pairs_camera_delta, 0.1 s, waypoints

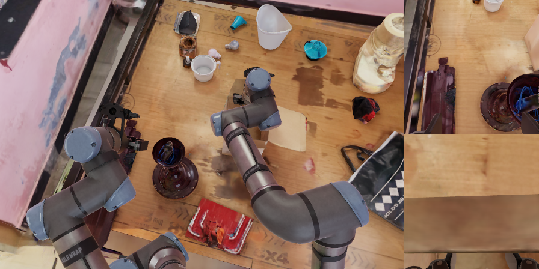R 190 -117 1406, 4 19 98, 99 15 -7, 60. L -222 16 1049, 11 -1 99, 97 20 -10, 87. Camera 1363, 0 -43 -90

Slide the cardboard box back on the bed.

R: position x=+6 y=-22 z=+11 rotation rx=+0.0 ry=+0.1 rz=+0.1 grip=+1
